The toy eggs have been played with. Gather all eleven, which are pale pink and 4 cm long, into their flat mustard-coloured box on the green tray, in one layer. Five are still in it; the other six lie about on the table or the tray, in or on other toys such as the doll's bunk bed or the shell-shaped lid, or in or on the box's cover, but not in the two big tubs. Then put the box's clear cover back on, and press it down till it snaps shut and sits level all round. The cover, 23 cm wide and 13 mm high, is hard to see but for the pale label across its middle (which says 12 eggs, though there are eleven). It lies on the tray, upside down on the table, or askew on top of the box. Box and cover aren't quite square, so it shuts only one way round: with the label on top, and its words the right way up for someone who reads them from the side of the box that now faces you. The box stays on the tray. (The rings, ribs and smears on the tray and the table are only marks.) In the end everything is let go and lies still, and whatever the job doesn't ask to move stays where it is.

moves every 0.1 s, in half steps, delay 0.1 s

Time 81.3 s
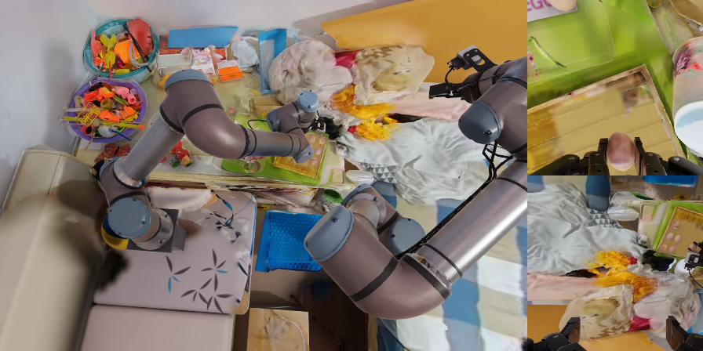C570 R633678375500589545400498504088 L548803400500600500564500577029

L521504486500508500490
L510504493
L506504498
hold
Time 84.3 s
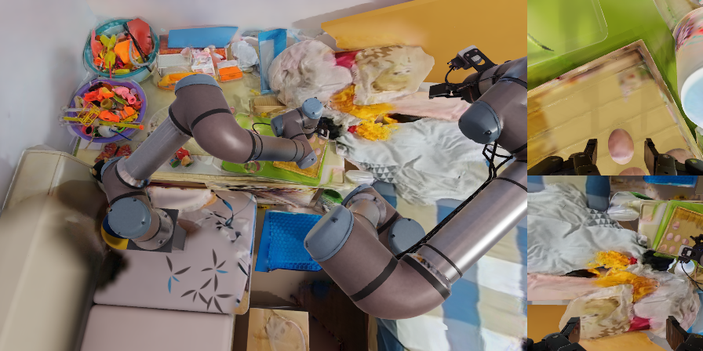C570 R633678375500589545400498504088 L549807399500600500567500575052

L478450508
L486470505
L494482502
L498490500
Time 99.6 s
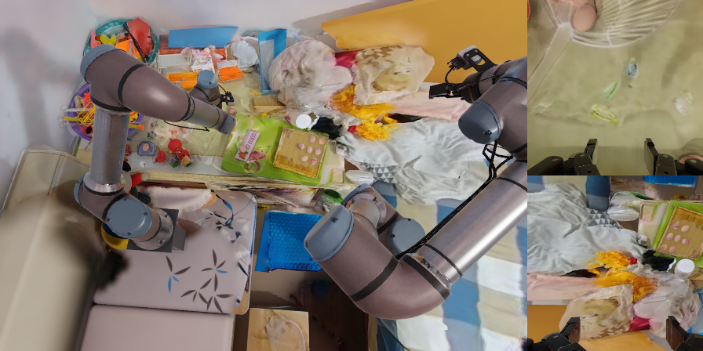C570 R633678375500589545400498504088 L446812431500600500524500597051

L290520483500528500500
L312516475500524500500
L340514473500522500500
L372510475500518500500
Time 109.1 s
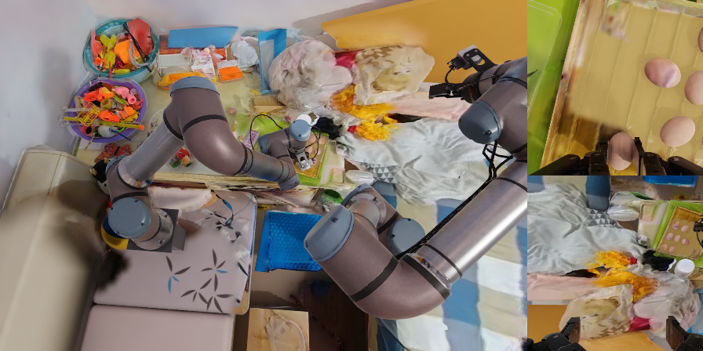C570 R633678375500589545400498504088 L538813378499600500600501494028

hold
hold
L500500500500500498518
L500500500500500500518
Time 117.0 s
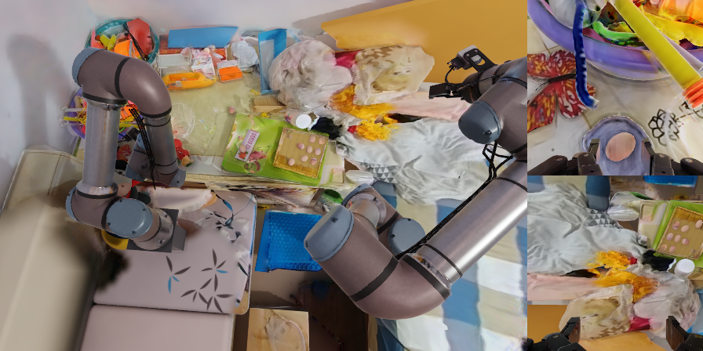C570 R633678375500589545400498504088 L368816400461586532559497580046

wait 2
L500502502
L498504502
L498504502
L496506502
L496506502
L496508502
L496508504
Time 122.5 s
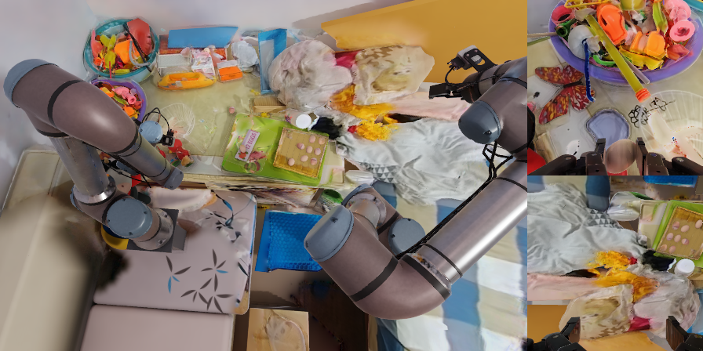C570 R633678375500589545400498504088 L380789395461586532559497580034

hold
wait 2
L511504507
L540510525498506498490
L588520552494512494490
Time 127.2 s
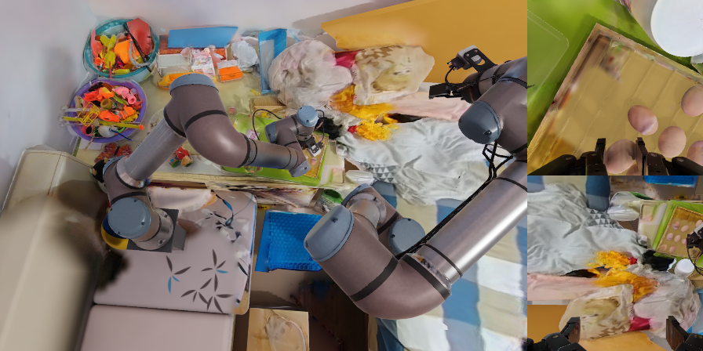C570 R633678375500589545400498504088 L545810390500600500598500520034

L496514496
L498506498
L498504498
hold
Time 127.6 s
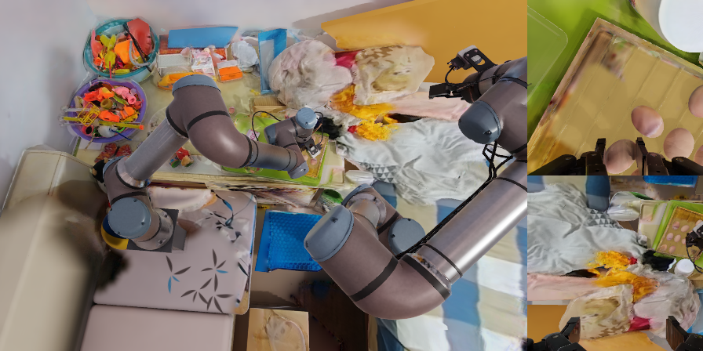C570 R633678375500589545400498504088 L545811390500600500598500520034

hold
hold
hold
L500500500500500500518
L500500500498500500518
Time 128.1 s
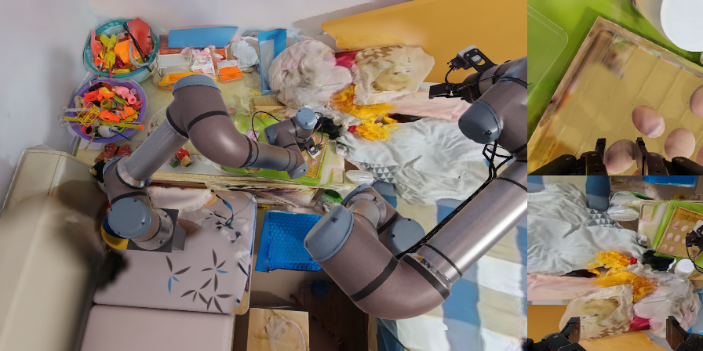C570 R633678375500589545400498504088 L544812390500600500598500520034

L500472500498500500518
L500444500498500500518
L477408520500500500518
L459376541
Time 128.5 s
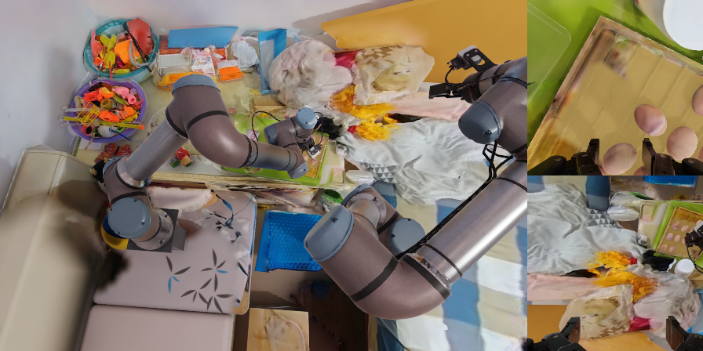C570 R633678375500589545400498504088 L544809389500600499598500520052

L459396539
L466424530
L479454520
L491474511
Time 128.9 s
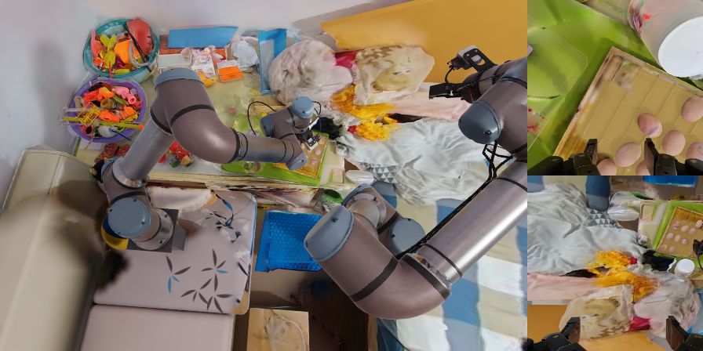C570 R633678375500589545400498504088 L539797394500600500598500520052

L496486506
L502496502
L504502498
L506506498
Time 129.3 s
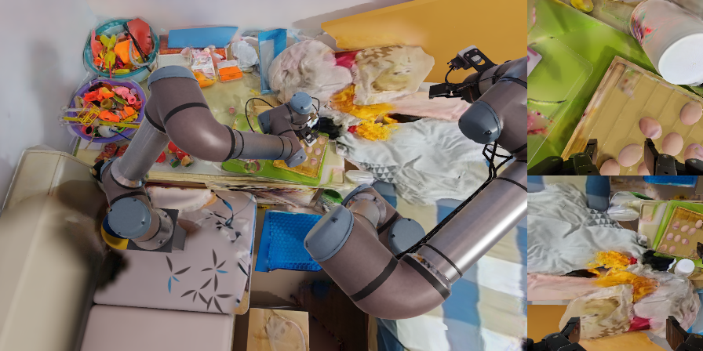C570 R633678375500589545400498504088 L538795395500600500598500520052

L506508496
L506508498
L504508498
L502506498
hold
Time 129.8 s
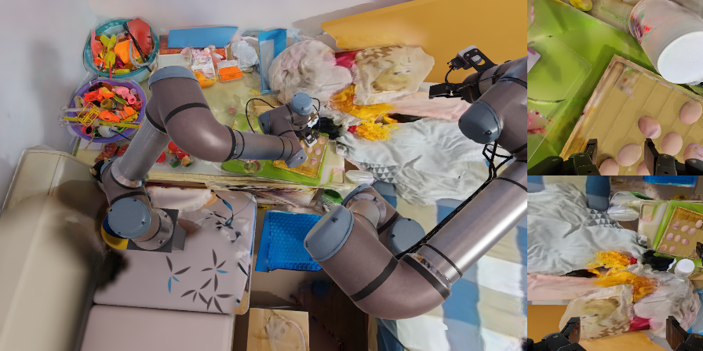C570 R633678375500589545400498504088 L539795394500600500598500520052

hold
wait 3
L485504521
L443518578500496500500
L381540653500492500500
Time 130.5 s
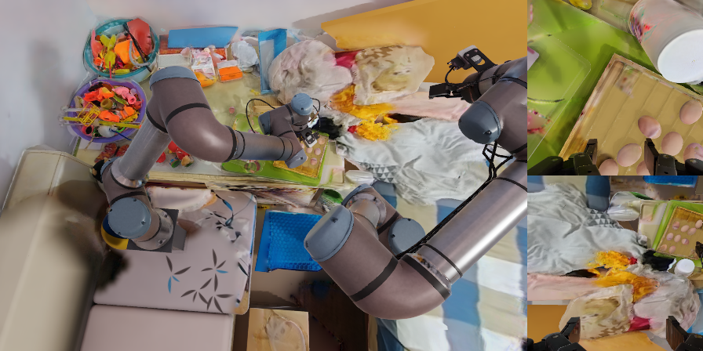C570 R633678375500589545400498504088 L538796395500600500598500521052

L304564729500488500500
L326556699500488500500
L364542648500492500500
L319552665500490500500
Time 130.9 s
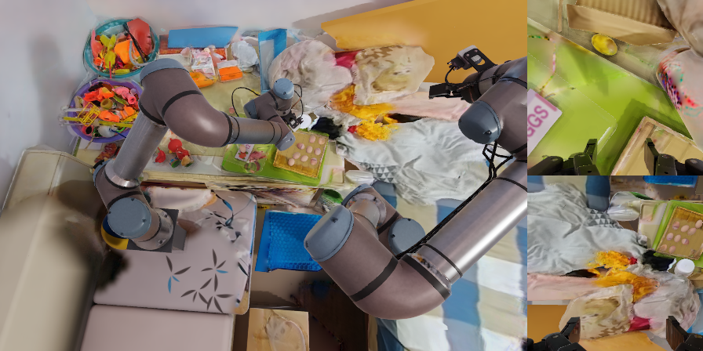C570 R633678375500589545400498504088 L519802419500600500597500525052

L261566690500488500500
L289556661500488500500
L336544620500492500500
L312548618500490500500
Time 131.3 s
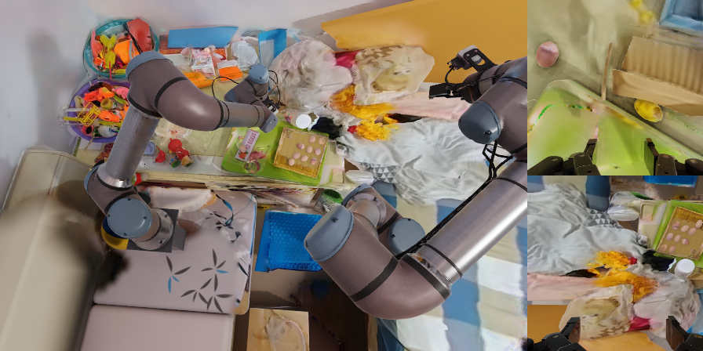C570 R633678375500589545400498504088 L495808438500600500596500529052

L298550615500490500500
L305548602500490500500
L351536575500492500500
L403524545
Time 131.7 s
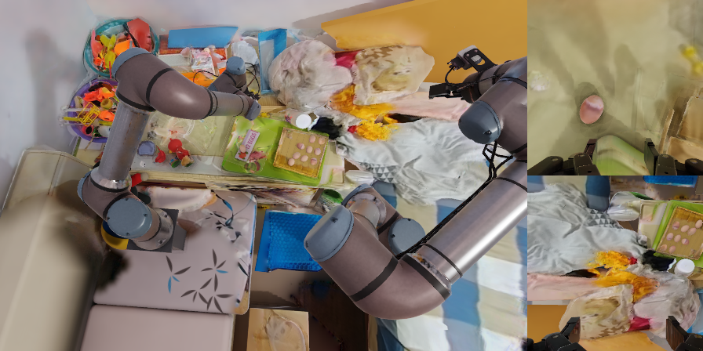C570 R633678375500589545400498504088 L474814451500600500594500533052

L448512524
L475506512
L488504507
L494502502
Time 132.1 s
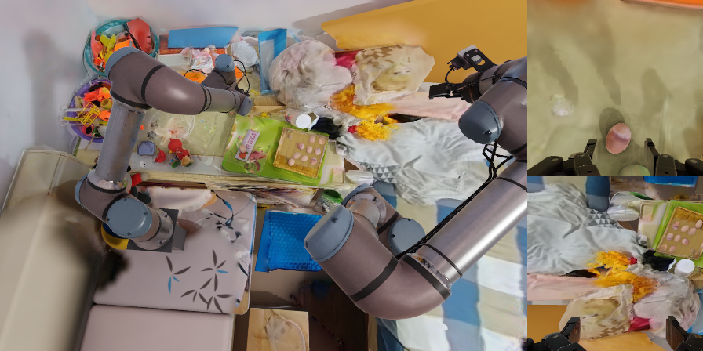C570 R633678375500589545400498504088 L467815453500600500594500534052

hold
hold
hold
hold
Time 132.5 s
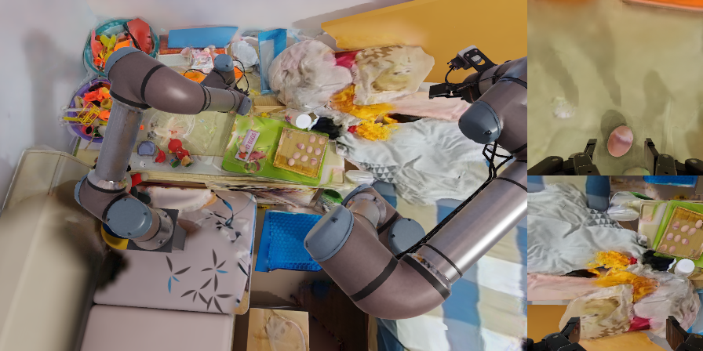C570 R633678375500589545400498504088 L467816454500600500594500534052

hold
L502516500
L502548498
L502564498
L502554500
L502538500
L502522500
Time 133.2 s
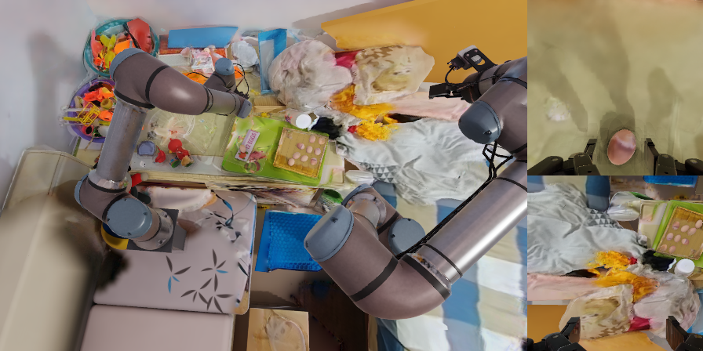C570 R633678375500589545400498504088 L467822453500600500594500534052

L502510500
L502504502
hold
hold
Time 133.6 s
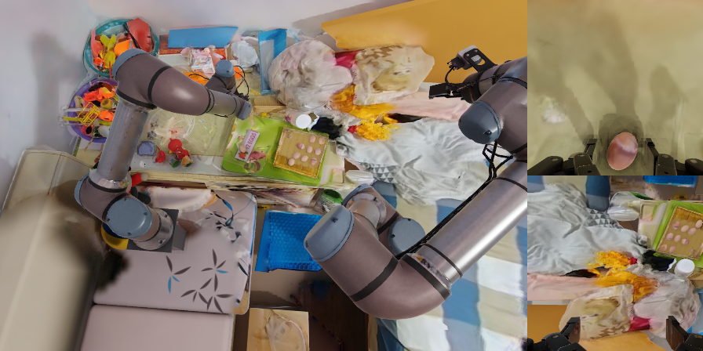C570 R633678375500589545400498504088 L467824453500600500594500534052

hold
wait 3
L500500498500500500460
L500500498500500500460
L500498500500500500460
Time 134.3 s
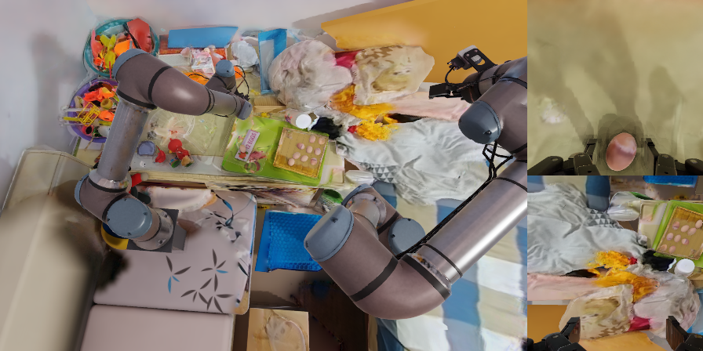C570 R633678375500589545400498504088 L467824454500600500594500534052

hold
L500498500500500500460
L500500500500500500469
L500500500500500500469
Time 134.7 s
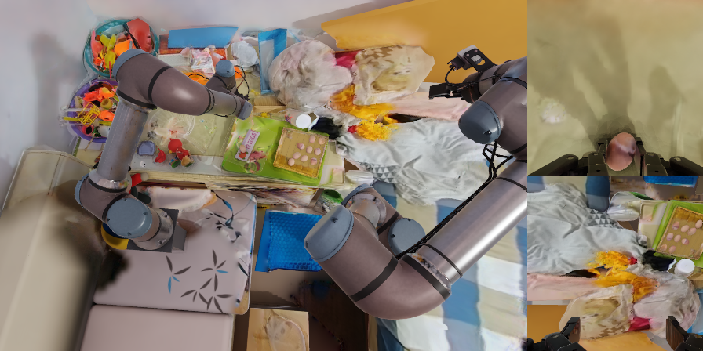C570 R633678375500589545400498504088 L467824454500600500594500534031

L500500500500500500469
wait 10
L500464500
L500398500
L500366500
L500382498
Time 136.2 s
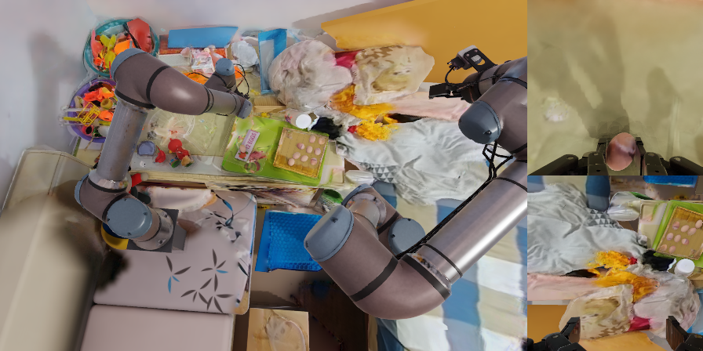C570 R633678375500589545400498504088 L467817454500600500594500534031

L500416498
L500452498
L500476498
L500488500
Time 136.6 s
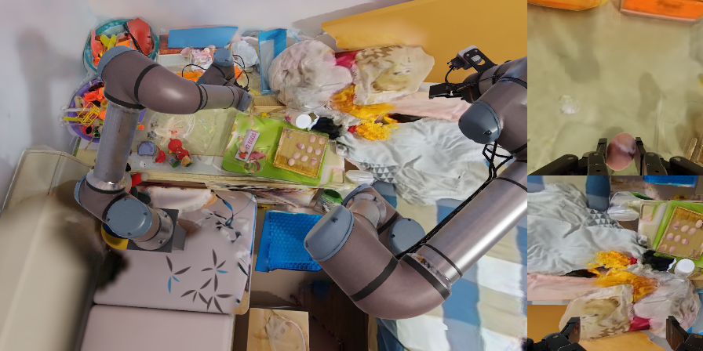C570 R633678375500589545400498504088 L467807454500600500594500534031

L500494500
hold
hold
hold
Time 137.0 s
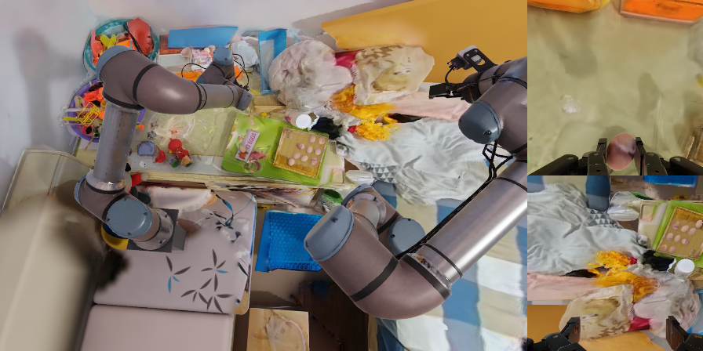C570 R633678375500589545400498504088 L467806453500600500594500534031

L508502497500506500490
L531502488500518500490
L566500473500536500490
L609498452500558500490
L649496431500578500490
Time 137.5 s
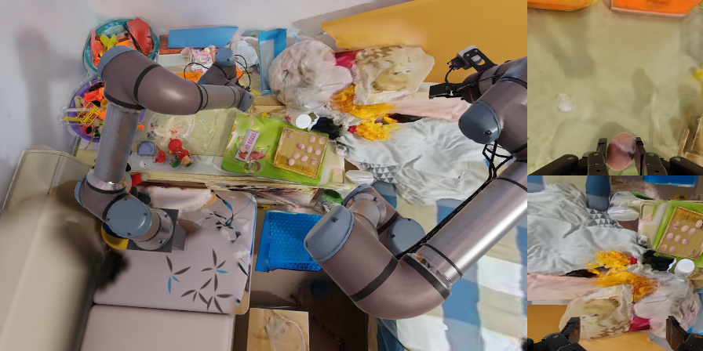C570 R633678375500589545400498504088 L472806451500600500597500525031

L686496409500598500490
L712494387500614500490
L727492365500624500490
L677494391500598500490
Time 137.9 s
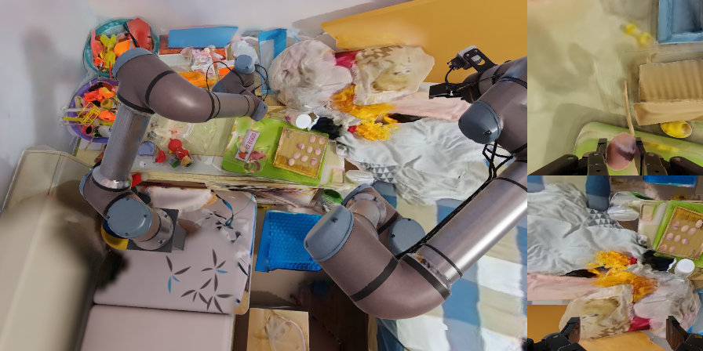C570 R633678375500589545400498504088 L494806440500600500599500484031

L676494377500602500490
L673494367500604500490
L680494351500610500490
L675494343500610498490
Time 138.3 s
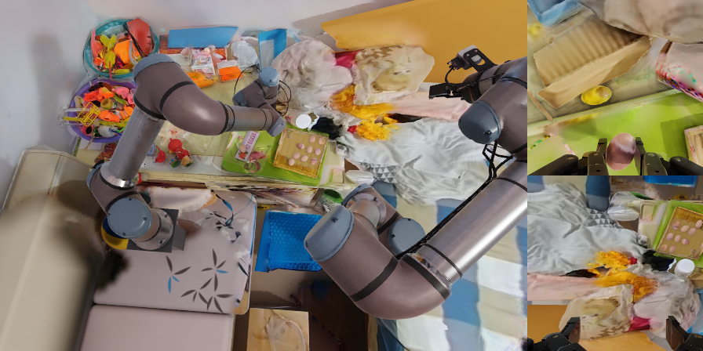C570 R633678375500589545400498504088 L516805425500600500582500443031

L658494348500604498490
L631494368500588498490
L597494399500566500490
L563496433500542500490
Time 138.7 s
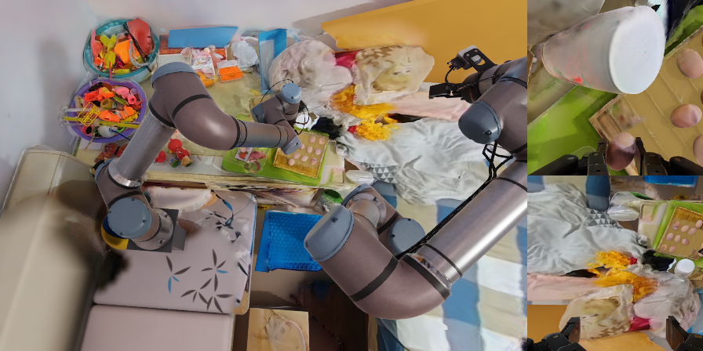C570 R633678375500589545400498504088 L534804407500600500553500415031

L537498461500524500490
L519498481500512500490
L509498491500506500490
L506500498
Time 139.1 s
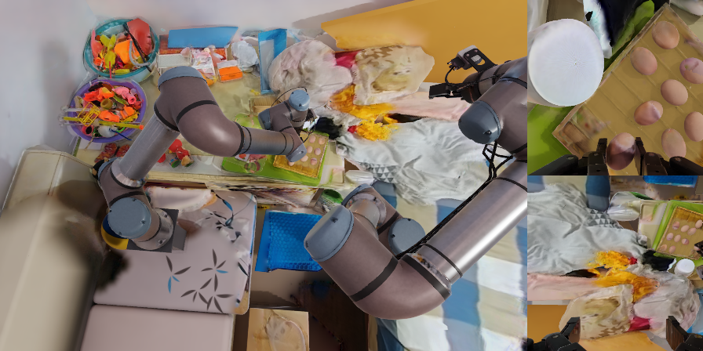C570 R633678375500589545400498504088 L538804403500600500544500410031

hold
hold
hold
hold
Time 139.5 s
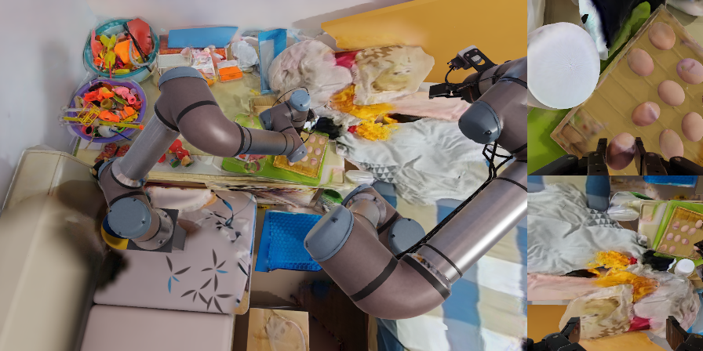C570 R633678375500589545400498504088 L539804403500600500543500410031

hold
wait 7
L498516500
L498548500
L498564502
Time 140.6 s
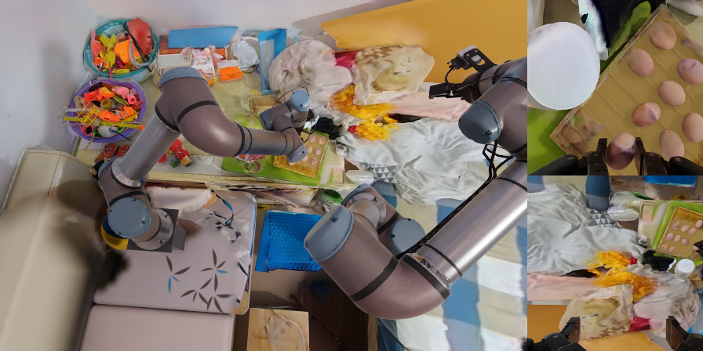C570 R633678375500589545400498504088 L539805403500600500543500410031

L498558500
L498542500
L500524500
L500512500
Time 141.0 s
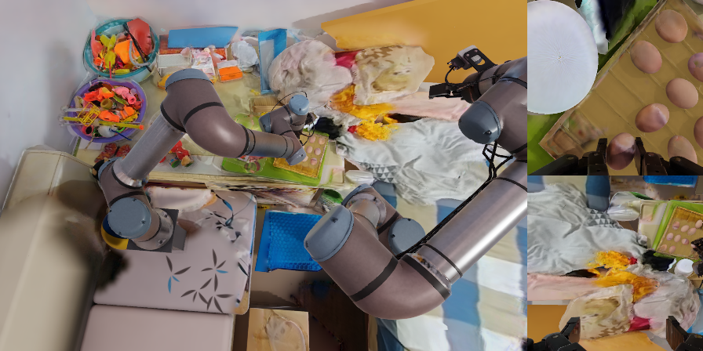C570 R633678375500589545400498504088 L539812403500600500543500410031

L500504500
hold
hold
hold
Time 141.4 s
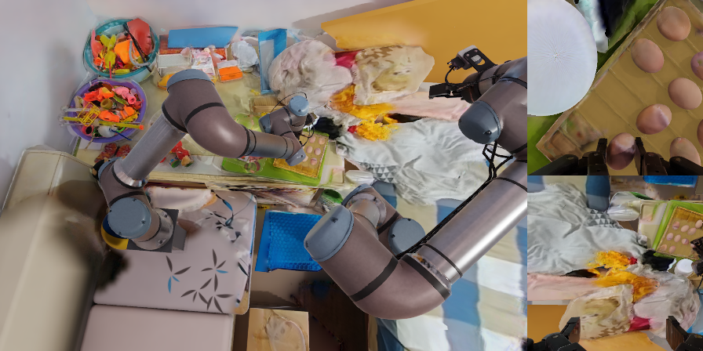C570 R633678375500589545400498504088 L539812403500600500543500410031

hold
L500498500500500500521
L500498500500500500521
L500470500500500500521
L500442500500500500521
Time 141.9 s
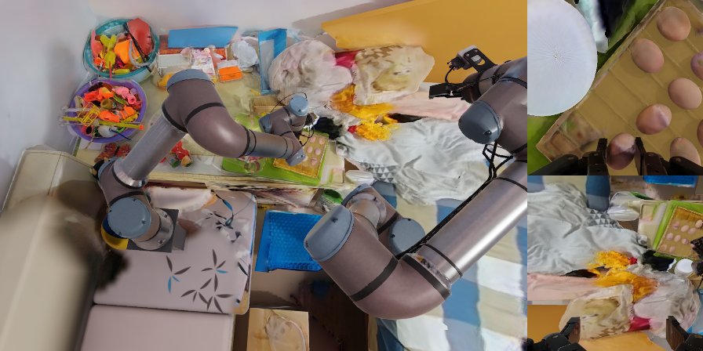C570 R633678375500589545400498504088 L539812403500600500543500410031

L484422499500500500520
L470414496500500500506
L470432496
L476454496
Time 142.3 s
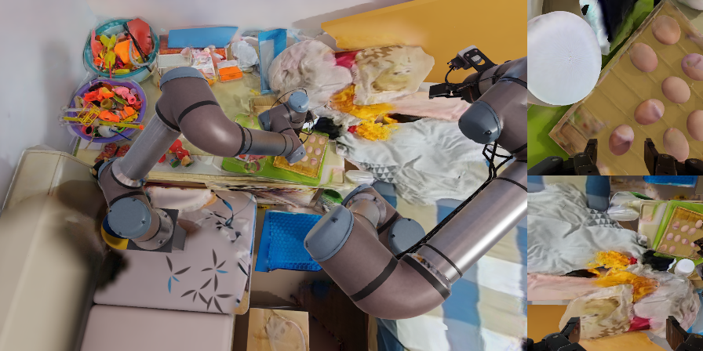C570 R633678375500589545400498504088 L537805402500600499543500410052

L486472497
L492486499
L498492500
L500496500
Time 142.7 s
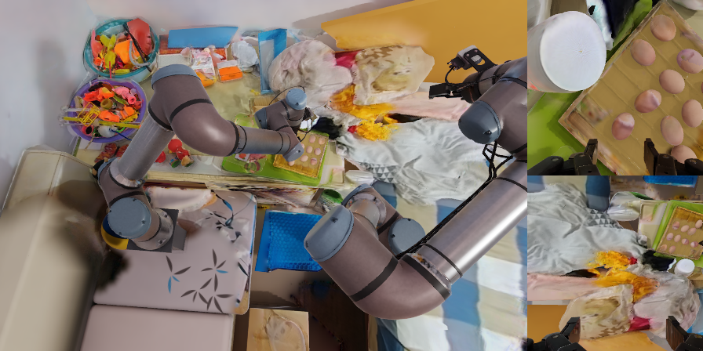C570 R633678375500589545400498504088 L535801402500600499543500410051

L500496500
hold
hold
hold
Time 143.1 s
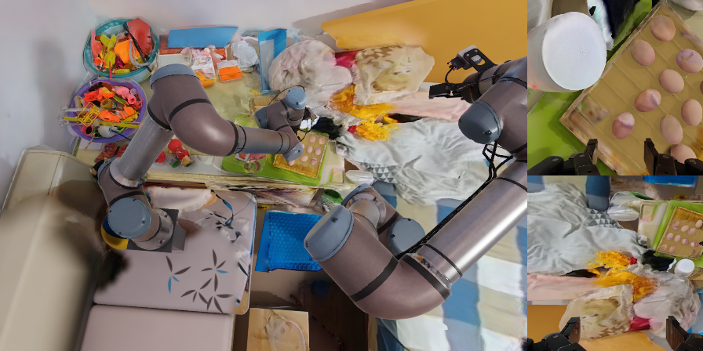C570 R633678375500589545400498504088 L535800402500600500543500410051

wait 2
L496502500500498500500
L484504501500490500500
L464504501500476500500
L440506500500460500500
L416506498500444500500
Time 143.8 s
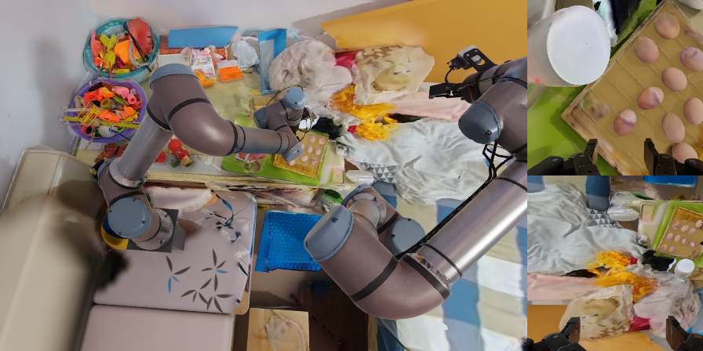C570 R633678375500589545400498504088 L532801402499600499549500413051

L393508496500430500500
L375508491502418500500
L361508488502410500500
L352508482502404500500
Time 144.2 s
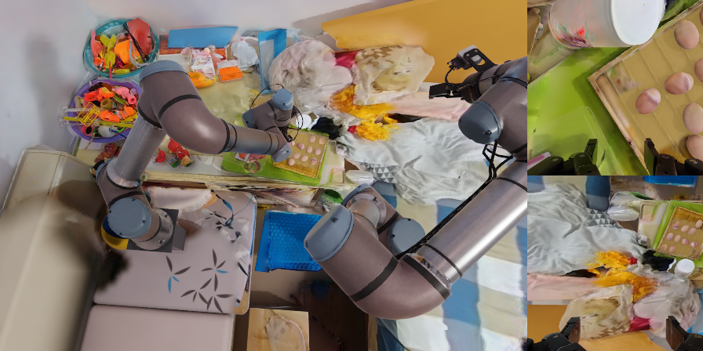C570 R633678375500589545400498504088 L519802401500600499572500431051

L346508479500402500500
L346506475500402500500
L352506471500406500500
L363504470500412500500
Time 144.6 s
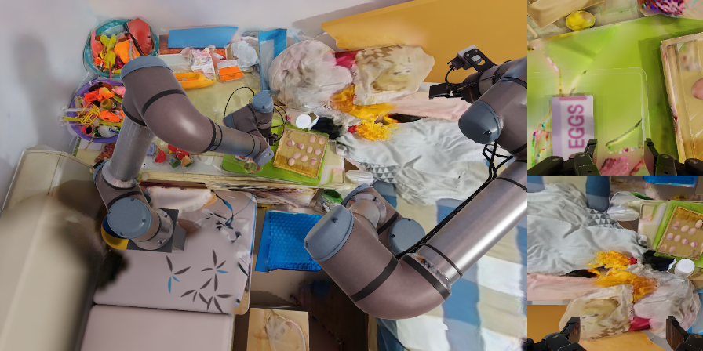C570 R633678375500589545400498504088 L500802399500600499594500465051

L380502471500424500500
L400502473502436500500
L426502481502454500500
L453500487502470500500
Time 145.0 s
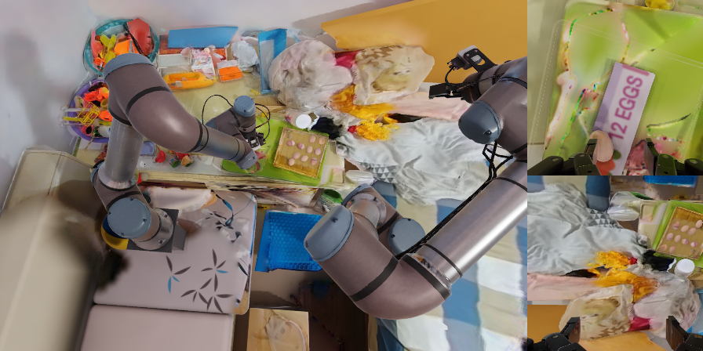C570 R633678375500589545400498504088 L486803395500600499600500495051

L473500494500482500500
L486500497500490500500
L494500498
hold
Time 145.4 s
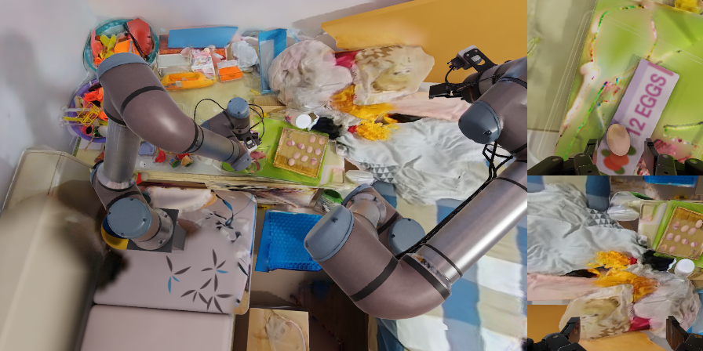C570 R633678375500589545400498504088 L483803394500600500600500503051

hold
hold
hold
hold
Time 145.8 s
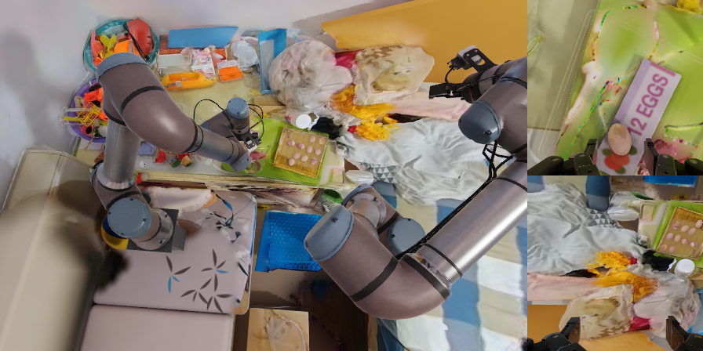C570 R633678375500589545400498504088 L483803394500600500600500504051

L500516502
L500548502
L498564502
L498558500
L498542500
L500526500
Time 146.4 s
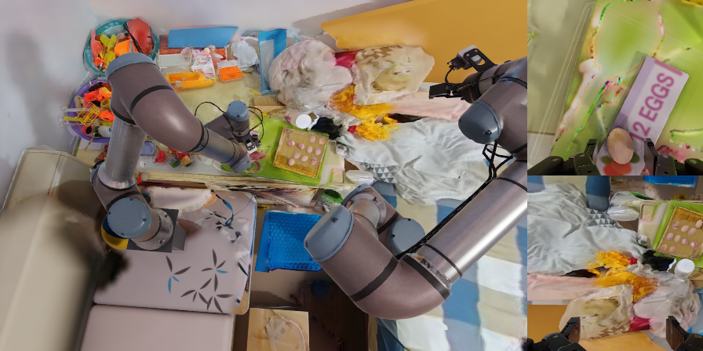C570 R633678375500589545400498504088 L483808394500600500600500504051

L500514500
L500508500
L500504500
hold
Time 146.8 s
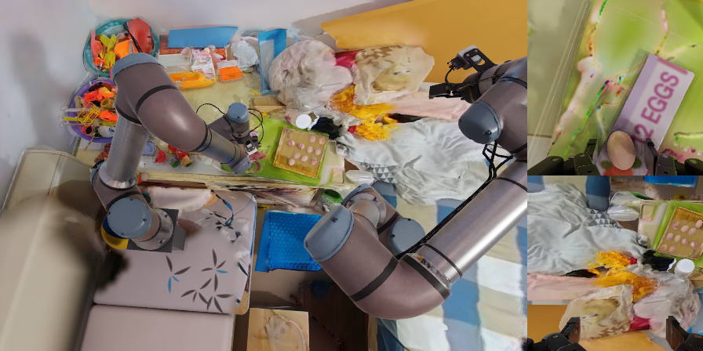C570 R633678375500589545400498504088 L483811394500600500600500503051

hold
hold
hold
L500498500500500500460
L500498500500500500460
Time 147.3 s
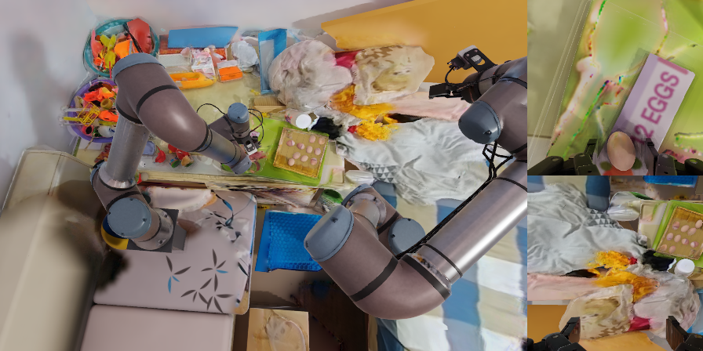C570 R633678375500589545400498504088 L483811394500600500600500503051

L500498500500500500460
hold
L502498502500500498460
L502498502500500498471
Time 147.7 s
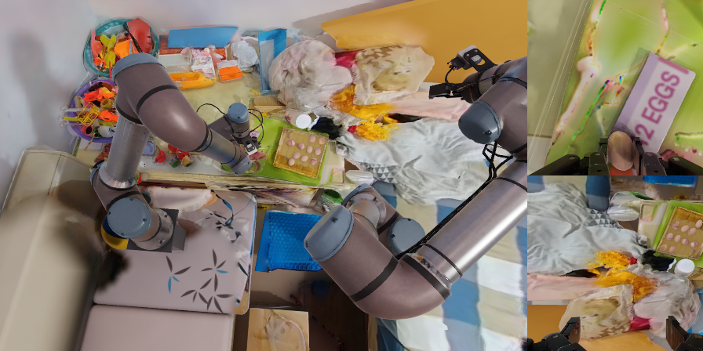C570 R633678375500589545400498504088 L483811394500600500600500503029

L502498500500500500471
L502500500500500500471
L500500500
hold
L506480500
L516442499
L522422498
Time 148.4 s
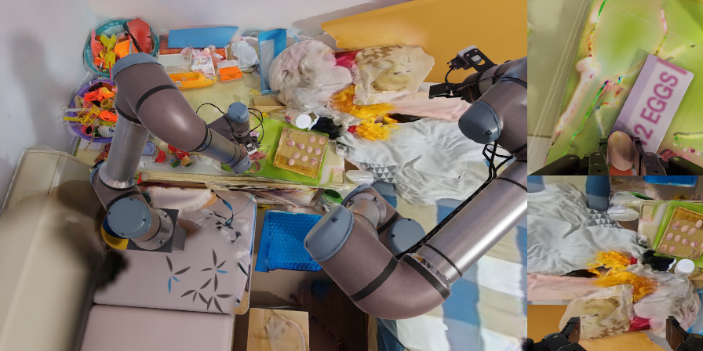C570 R633678375500589545400498504088 L483809394500600499600500503029

L520432499
L514450499
L508472499
L504486500
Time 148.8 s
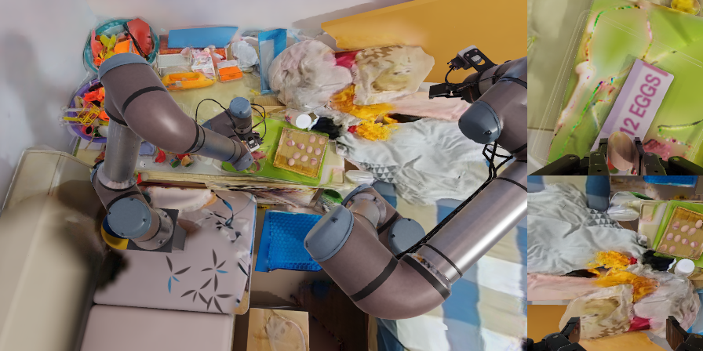C570 R633678375500589545400498504088 L486802394500600499600500503029

L500494500
hold
hold
hold
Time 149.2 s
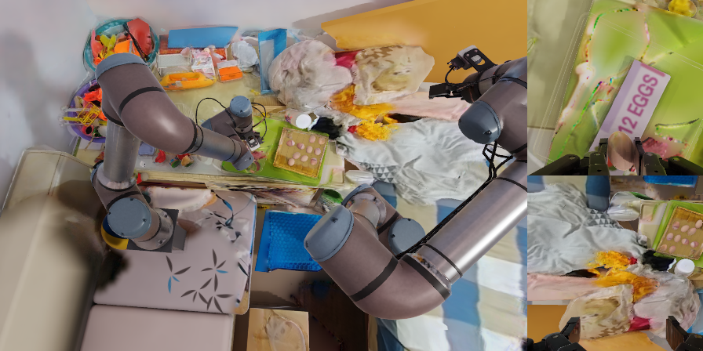C570 R633678375500589545400498504088 L486801394500600499600500503029

L508502499500498500490
L530502502500492500490
L562504504500482500490
L601508507500470500490
L635512504500460500490
L664514500500452500490
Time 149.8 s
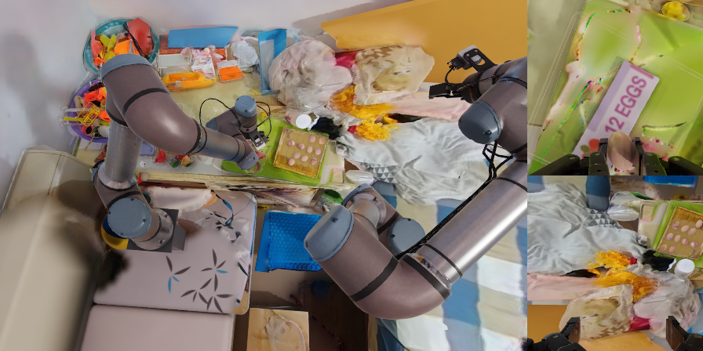C570 R633678375500589545400498504088 L494801395500600500599500512029

L684516495500446500490
L692516486500442500490
L689518478500444500490
L673516474500448500490
